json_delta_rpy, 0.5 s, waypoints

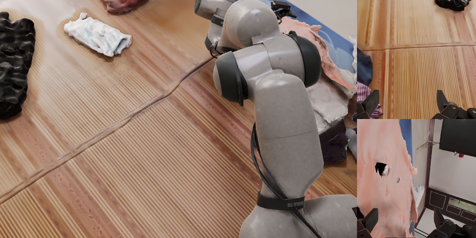R 524 -854 125, -45 -79 -41, 0 -46 89, 89. L 346 342 346, 46 0 -89, -1 -100 0, 89. Camera -33 40 1059, 44 -33 -84, -60 -80 0

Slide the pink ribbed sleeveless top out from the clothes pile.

{"right": {"position": {"x": -30.7, "y": 15.7, "z": -32.0}, "rotation": {"roll": 0.5, "pitch": -1.3, "yaw": 0.4}}}
